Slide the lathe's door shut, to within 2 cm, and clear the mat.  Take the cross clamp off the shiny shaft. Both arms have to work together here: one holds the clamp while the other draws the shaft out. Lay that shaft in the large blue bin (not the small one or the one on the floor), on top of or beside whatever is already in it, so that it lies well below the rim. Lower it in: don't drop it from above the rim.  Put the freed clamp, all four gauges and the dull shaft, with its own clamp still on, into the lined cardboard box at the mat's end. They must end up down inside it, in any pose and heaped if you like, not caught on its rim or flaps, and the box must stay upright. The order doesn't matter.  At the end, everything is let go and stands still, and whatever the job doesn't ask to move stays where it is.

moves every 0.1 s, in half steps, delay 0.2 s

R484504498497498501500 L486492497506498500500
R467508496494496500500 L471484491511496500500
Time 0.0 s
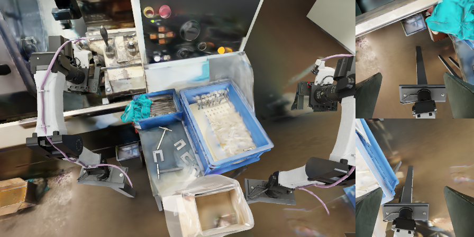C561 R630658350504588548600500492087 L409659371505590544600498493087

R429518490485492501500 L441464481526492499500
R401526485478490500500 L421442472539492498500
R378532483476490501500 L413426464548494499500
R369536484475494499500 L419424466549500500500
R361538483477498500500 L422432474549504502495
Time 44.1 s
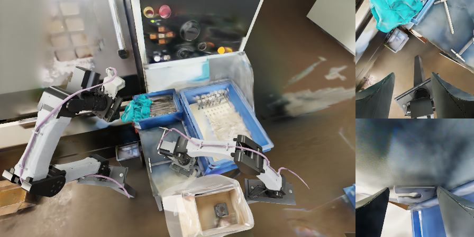C561 R521735307506600496546500589068 L440660346536581546580499440050

R504498501
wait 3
R499504502
R499508502
R500508500
R500508500
R500508500
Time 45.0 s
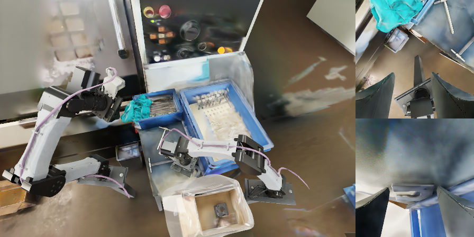C561 R522735307506600496546500589068 L440660346536581546580499440050

R499508502
R500508500
R500508500
R500508500
R500508500
R500508500
R500508500
R500508500
R500508500
R500508500
R500508500500500500460
R500508500500500500460
R501508498499500497460
R501508498499500497460
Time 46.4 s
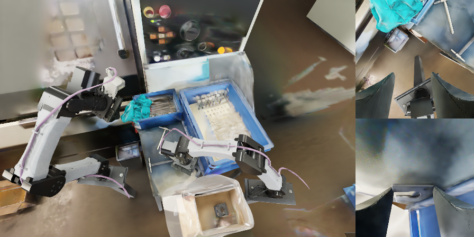C561 R522735307506600497546500589056 L440660346536581546580499440050

R501508498499500497460
R489506500
R480504503
R467500507
R460498508
R460478508
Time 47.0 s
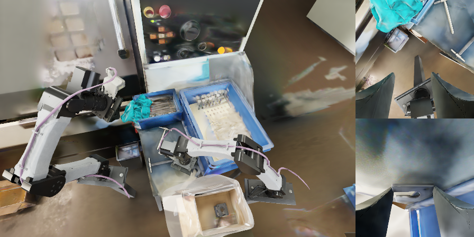C561 R521735308507600496546500589056 L440660346536581546580499440050

R465456508
R466412504503500508490
R468372500507500516490
R469338486511496528490
R474310473515494538490
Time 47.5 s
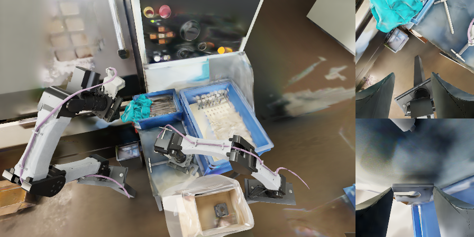C561 R517729309510599496546499589056 L440660346536581546580499440050

R480298441521488551490
R486298415526482561490
R507336393524480561490
R522382386520480555490
R535424387518480548490
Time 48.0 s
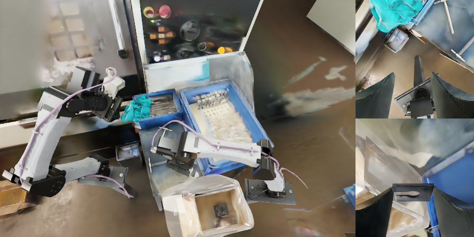C561 R513698297479598505535502594056 L440660346536581546580499440050

R539444388516480547490
R547458390512480546490
R552466394511478545490
R564494411507480537490
R572520425504480527490
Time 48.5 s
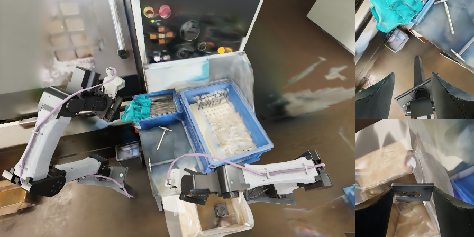C561 R519693271447585505513502599056 L440660346536581546580499440050

R582552454504484512490
R581568473502486501490
R578576492501488492490
R570576497500488489490
R568574496498486489490
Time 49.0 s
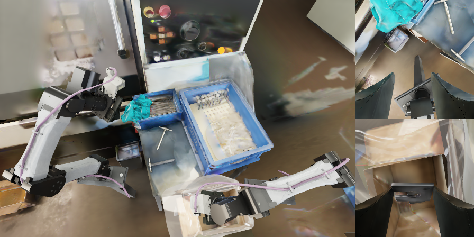C561 R535709261444583499498500600056 L440660346536581546580499440050

R567576494499484487490
R566576491499482487490
R564578490499482487490
R559584491499484485490
R557590492500484483490
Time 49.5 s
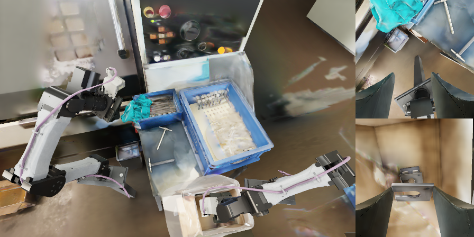C561 R550730262454589496491500600056 L440660346536581546580499440050

R533578493501488487490
R512560492498492493490
R495536490498494499490
R493524491
R494510493
